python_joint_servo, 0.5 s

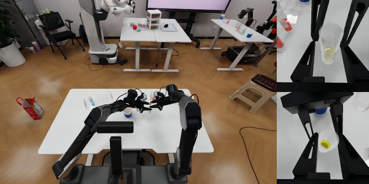R joints 4 114 -89 42 52 -66, 377 -182 169, 15 81 -57, 98 -18 0, 30. L joints -44 144 -117 -1 -38 17, 377 -175 142, 7 -93 -37, -100 -8 3, 40. Camera -120 -69 856, 67 -2 -74, -1 -100 2
right.servo_j([0.063, 1.993, -1.549, 0.733, 0.916, -1.158])
right.gripper.move(0.030)
left.servo_j([-0.774, 2.513, -2.041, -0.012, -0.655, 0.301])
left.gripper.move(0.040)

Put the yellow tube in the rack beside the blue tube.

right.servo_j([0.063, 1.994, -1.549, 0.730, 0.915, -1.159])
right.gripper.move(0.024)
left.servo_j([-0.777, 2.521, -2.065, 0.010, -0.655, 0.301])
left.gripper.move(0.019)
